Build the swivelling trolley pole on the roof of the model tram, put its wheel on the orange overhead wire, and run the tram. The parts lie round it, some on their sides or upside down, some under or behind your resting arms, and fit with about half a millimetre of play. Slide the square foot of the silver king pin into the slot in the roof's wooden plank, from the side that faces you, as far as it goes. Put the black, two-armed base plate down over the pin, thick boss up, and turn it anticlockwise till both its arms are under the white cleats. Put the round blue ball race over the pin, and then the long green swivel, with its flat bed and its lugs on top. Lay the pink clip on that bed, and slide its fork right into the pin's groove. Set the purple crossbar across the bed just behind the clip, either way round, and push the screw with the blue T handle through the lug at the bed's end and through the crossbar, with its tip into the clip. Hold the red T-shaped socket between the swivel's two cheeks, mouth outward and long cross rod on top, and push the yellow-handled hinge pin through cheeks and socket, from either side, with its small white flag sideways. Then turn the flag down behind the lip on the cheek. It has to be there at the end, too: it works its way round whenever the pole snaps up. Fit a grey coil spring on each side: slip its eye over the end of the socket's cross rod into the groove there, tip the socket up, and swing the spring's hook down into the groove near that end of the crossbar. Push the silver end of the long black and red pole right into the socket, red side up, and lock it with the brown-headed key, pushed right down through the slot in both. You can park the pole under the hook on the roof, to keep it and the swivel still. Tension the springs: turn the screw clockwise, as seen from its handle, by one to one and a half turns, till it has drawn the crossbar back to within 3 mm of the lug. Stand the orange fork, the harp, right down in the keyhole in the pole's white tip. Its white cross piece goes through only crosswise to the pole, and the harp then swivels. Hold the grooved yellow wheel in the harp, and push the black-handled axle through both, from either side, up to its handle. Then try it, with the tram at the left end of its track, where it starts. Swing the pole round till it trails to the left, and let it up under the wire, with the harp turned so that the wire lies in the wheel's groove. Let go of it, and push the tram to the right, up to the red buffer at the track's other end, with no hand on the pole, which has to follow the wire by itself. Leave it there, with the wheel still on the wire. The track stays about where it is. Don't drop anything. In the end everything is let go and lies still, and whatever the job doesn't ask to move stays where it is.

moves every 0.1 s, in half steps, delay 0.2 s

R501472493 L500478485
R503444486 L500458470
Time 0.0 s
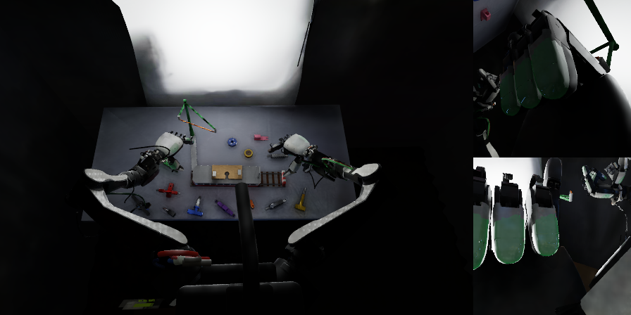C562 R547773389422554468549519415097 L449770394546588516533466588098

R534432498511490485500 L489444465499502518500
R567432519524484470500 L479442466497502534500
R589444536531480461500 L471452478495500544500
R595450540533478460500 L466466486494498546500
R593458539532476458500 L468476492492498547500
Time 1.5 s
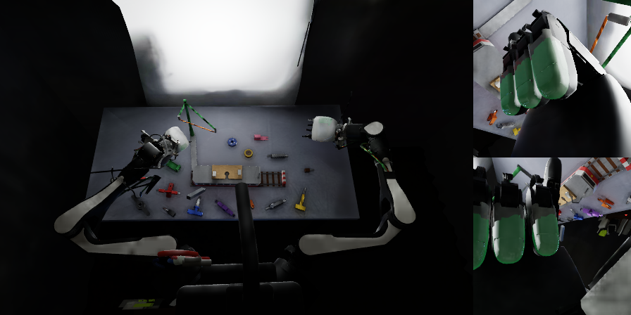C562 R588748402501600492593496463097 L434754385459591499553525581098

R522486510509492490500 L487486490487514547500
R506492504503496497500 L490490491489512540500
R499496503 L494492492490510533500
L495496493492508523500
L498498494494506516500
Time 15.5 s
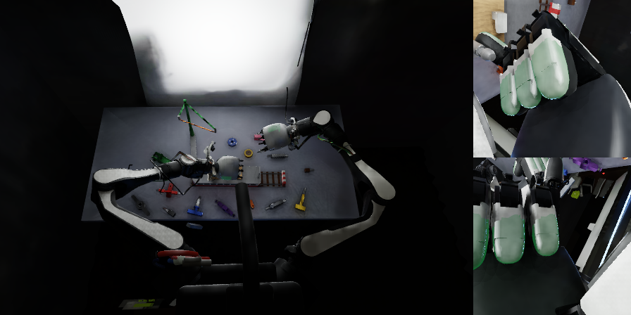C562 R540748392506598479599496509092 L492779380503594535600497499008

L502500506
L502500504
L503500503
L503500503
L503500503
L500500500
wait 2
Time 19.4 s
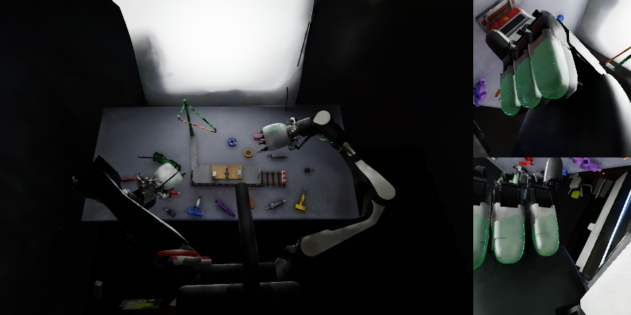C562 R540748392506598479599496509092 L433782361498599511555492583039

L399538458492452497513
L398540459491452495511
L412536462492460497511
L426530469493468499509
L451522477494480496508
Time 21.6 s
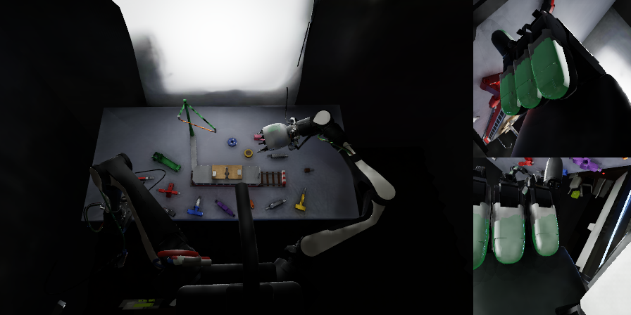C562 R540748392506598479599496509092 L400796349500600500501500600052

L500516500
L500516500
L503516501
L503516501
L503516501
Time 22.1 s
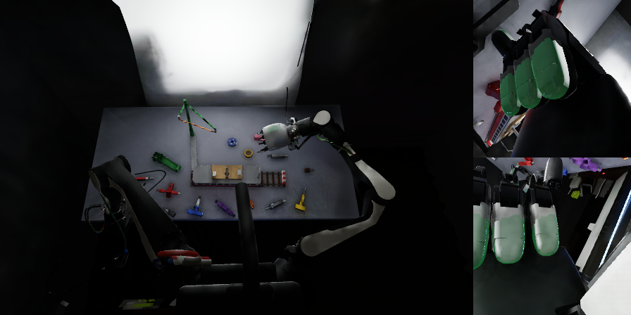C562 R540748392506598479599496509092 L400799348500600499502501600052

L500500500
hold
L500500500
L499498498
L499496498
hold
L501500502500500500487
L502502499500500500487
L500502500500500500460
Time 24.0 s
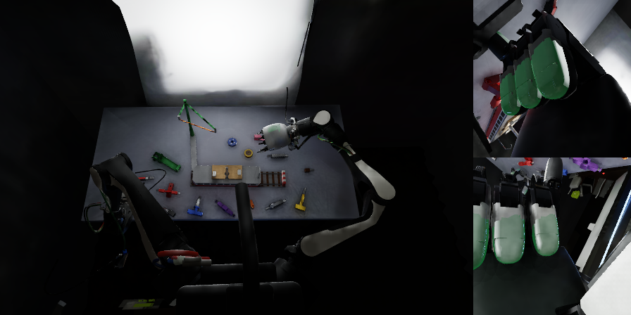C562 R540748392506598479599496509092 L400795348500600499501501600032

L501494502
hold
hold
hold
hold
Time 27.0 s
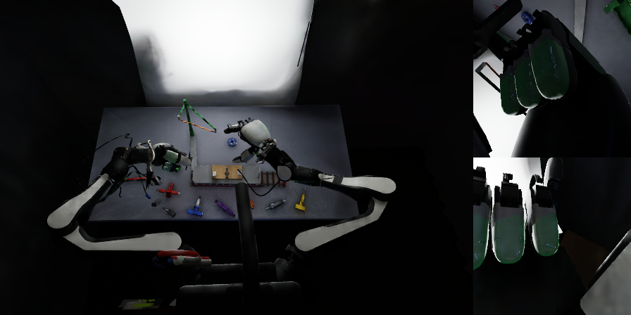C562 R496734387407536491525540412092 L457747377597518485493582557032

R463496490492512521500 L568456527480486467490
R472496490493508514500 L558462519484490472490
R483496492496504506500 L541476511489494481490
R492498497 L529482507493496488490
L517492504497498493490
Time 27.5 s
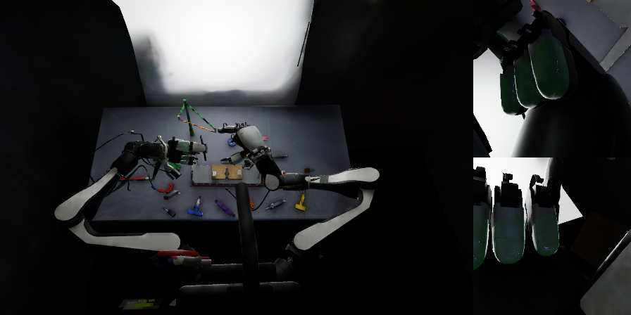C562 R489732385401517499508539408092 L472736383599488500511590541032

L511496500
L506498499
L504500498
L504500498
L504500498
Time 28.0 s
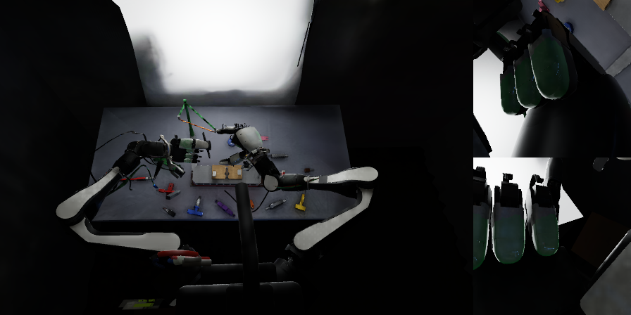C562 R488733385401517499507538408092 L474734385599483503515591540032

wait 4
R494500501500498500478
R488500503500498500478
R484498503500498500484
R485500504498498501495
R484500503
R484502503499498498487
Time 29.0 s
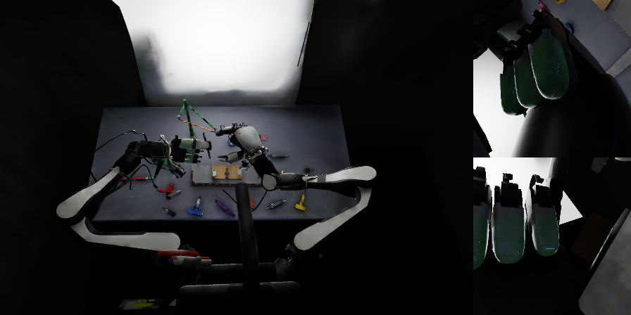C562 R486732385401516499508539408071 L474734385599483502515591540032

R483502501499498498487
R483500501498498501490
R483500501
R487502501
R487502501
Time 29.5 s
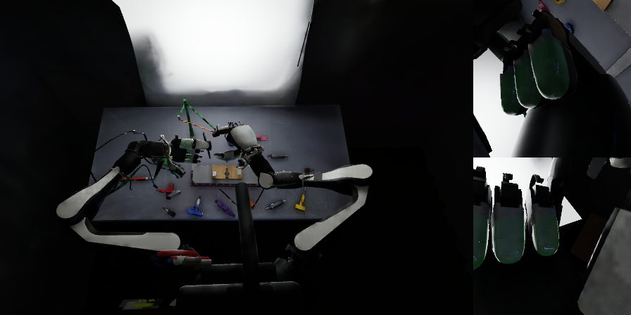C562 R483732386401516498509538408058 L474734385599483502515591540032

R487502501500500500495
R485502500500500500495
R487502499
R487502499
R487504499
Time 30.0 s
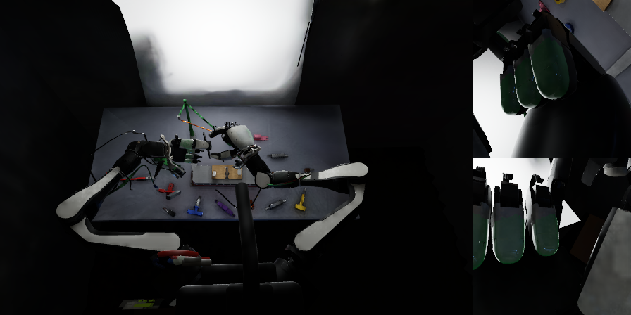C562 R480733386401517497509537408055 L474734385599483502515591540032

R485502500
R488502498
R494500501
hold
hold
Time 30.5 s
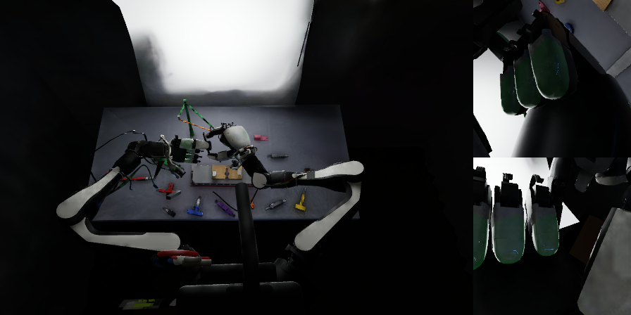C562 R477733385401517497509537408054 L474734385599483502515591540032

hold
hold
R500502500500500500484
R500502500500500500484
R500500500500500500489
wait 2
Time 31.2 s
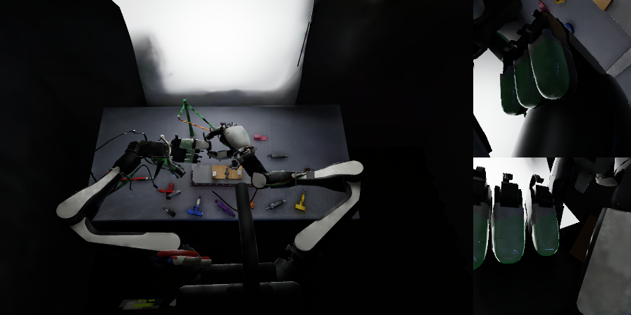C562 R477733386401516497509537408042 L474734385599483502515591540032

hold
hold
R500500500500500500462
R500500500500500500462
R500500500500500500471
R500500500500500500471
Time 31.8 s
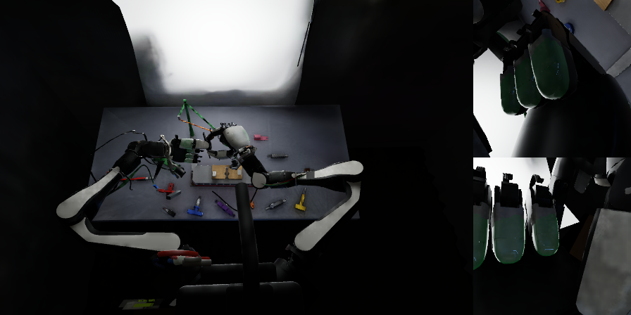C562 R477733386401516497509537408033 L474734385598483502515590540032

R500500500500500500471
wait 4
L500500500500500500524
L500500500500500500524
L500500500500500500520
L500500500498500501512
L501500502500500500508
L500500500500500500506
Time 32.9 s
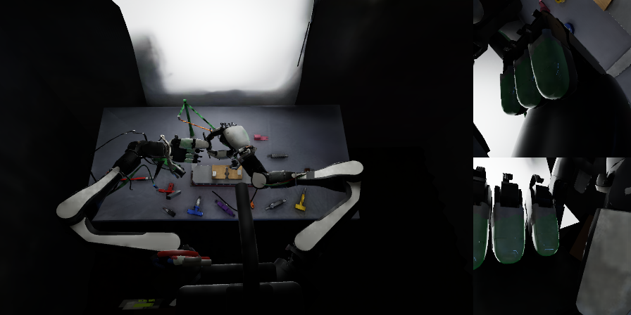C562 R477733386401516497509537408033 L474734385599483502515591540043

L501500502500500500505
L498500501500500500505
L498500501500500500505
L500500500500500500505
L500500500500500500505
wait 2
R529498501 L470506500
R555494501 L439512500499500503500
R566508502501502478490 L413518500504502514507
R563522506502506460490 L401516497509506522507
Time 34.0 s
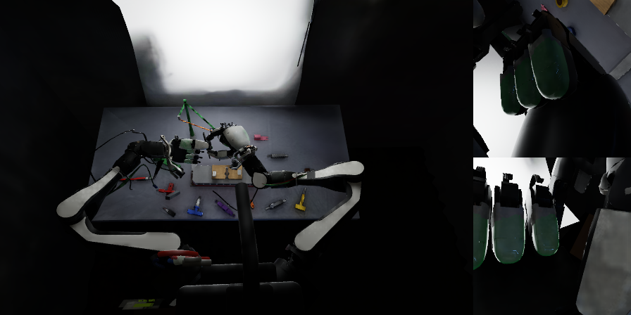C562 R477733385401515496510537408033 L475733383598482499517590540046

R534530494498504455490 L435508491515514530510
R514532487496502454490 L470504485518520538509
R501536482494500455490 L497492482521526539512
R494536481494500457490 L509490475520530537511
R489538481494500457490 L509492475520532537513
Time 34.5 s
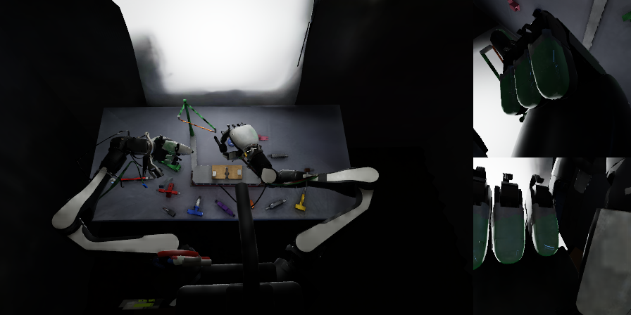C562 R490741387415552502518533408033 L457739381599510487497587548052

R490540482494502457490 L509494475521532539511
R488540483496502454490 L507496475522530541513
R489542485496502454490 L509496475521530539511
R488542483496500454490 L508496473519532540514
R488544481497500453490 L506498473520532541511
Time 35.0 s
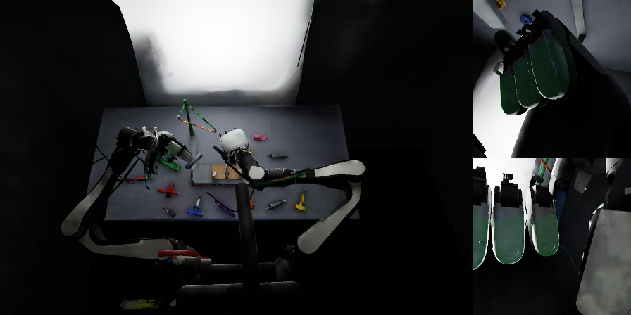C562 R492751384444583502528521406033 L457739376583546470482574565062

R488548481497502451490 L508498473520530541513
R489550481496502450490 L508498473520530541511
R486544482495500459490 L507500471522532541514
R486538482497500467490 L506500473523532543511
R488524488499500477490 L505502476518526536511
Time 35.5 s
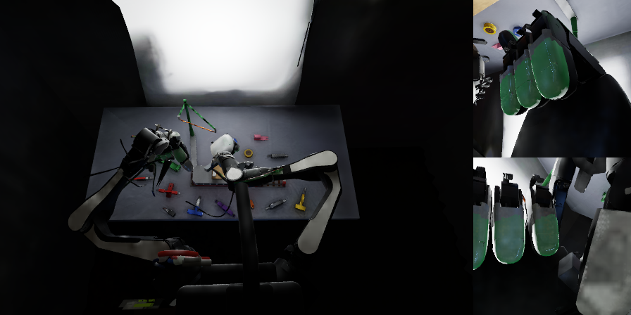C562 R494761383484599502531507405033 L456739370552577463477554581074

R490516491500500485490 L506502478513522531509
R491508495499498494490 L504502483509516520508
R494504496 L503502488506512515507
L502500495503506507506
L501500497502502504505
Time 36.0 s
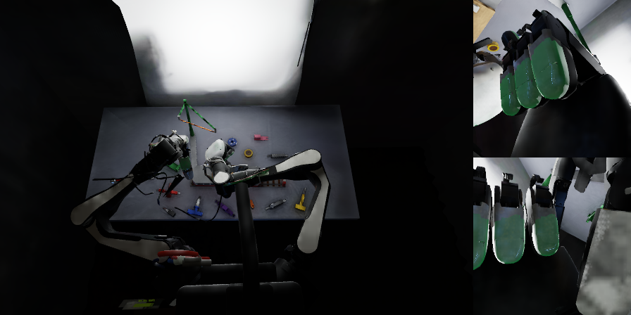C562 R492766381499600501531501405033 L457739366525591467480538590082

hold
hold
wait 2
R499506503
R500512504
R500510504499500498490
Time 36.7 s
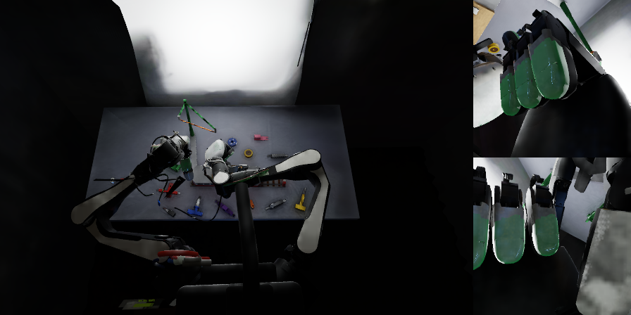C562 R492766380499600501531501405033 L457739365522592468481536591084

R499504503
hold
hold
hold
hold
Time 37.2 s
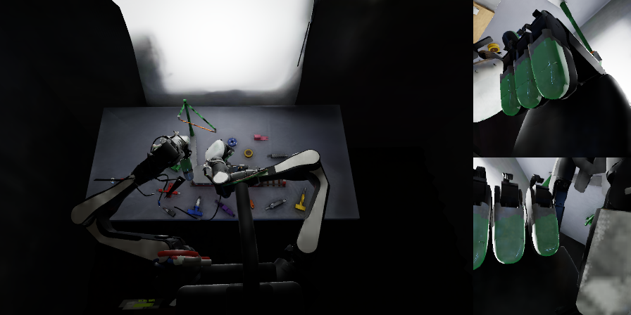C562 R493768381500600500531500405033 L457739365522592468481536591084

hold
R498498501
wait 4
R500506500
R499512498
R499516498
R499518498
R500516500
R500514500
R500514500
R500516500
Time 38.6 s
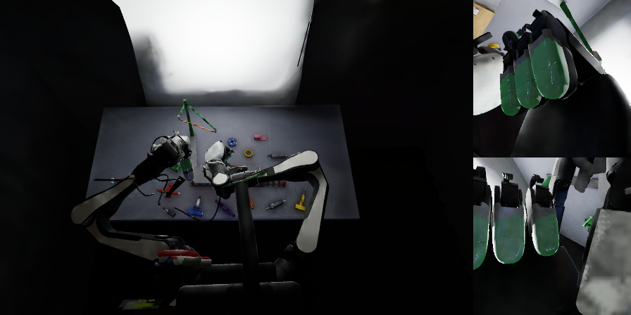C562 R492771381500600501531500405033 L457739365522592468481536591084

R500516500
R500516500
R498516501
R500514500
R500514500
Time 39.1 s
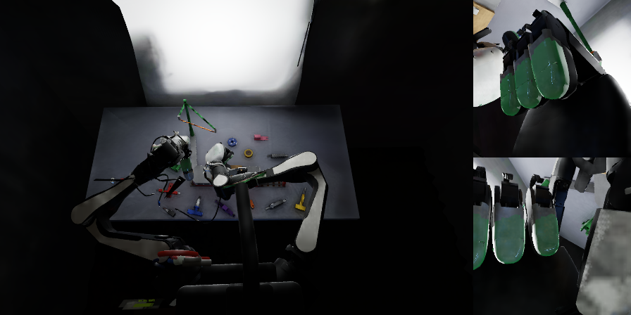C562 R492774381500600501531500405033 L457739365522592468481536591084

R500514500
R500514500
R500516500
R500516500
R500516500
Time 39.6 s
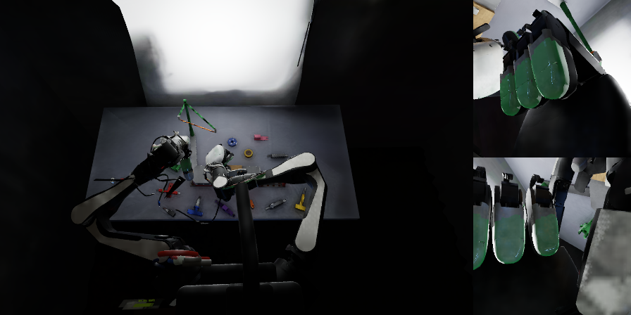C562 R492777381500600501531500405033 L457739365522592468481536591084

R500514500
R500516500
R500514500
R500516500
R500516500
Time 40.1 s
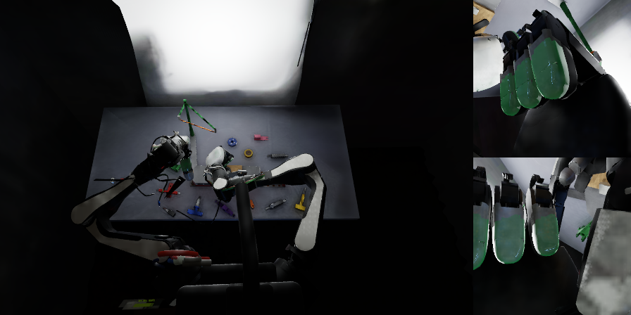C562 R492781381500600501531500405033 L457739365522592468481536591084

R500516500
R500514500
R500514500
R500514500
R500510500
